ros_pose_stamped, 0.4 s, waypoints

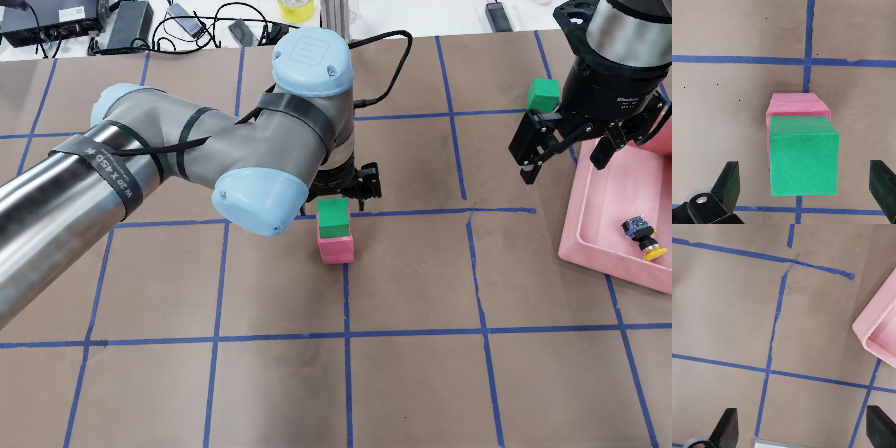R 445 -275 326, -16 -2 -99, 19 -98 -2, 87. L 479 13 180, -1 0 -100, 5 -100 0, 87. Camera 175 -21 794, 41 4 -91, -2 -100 -5
right_pose: {position: {x: 0.4449, y: -0.2748, z: 0.3261}, orientation: {x: 0.992, y: 0.097, z: -0.082, w: 0.000}}
right_gripper: {position: 0.0869}
left_pose: {position: {x: 0.4795, y: 0.0133, z: 0.1797}, orientation: {x: -1.000, y: -0.026, z: 0.005, w: 0.001}}
left_gripper: {position: 0.0869}

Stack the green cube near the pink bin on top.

right_gripper: {position: 0.0876}
left_pose: {position: {x: 0.5051, y: 0.1511, z: 0.2299}, orientation: {x: -0.994, y: -0.112, z: 0.003, w: 0.000}}
left_gripper: {position: 0.0875}
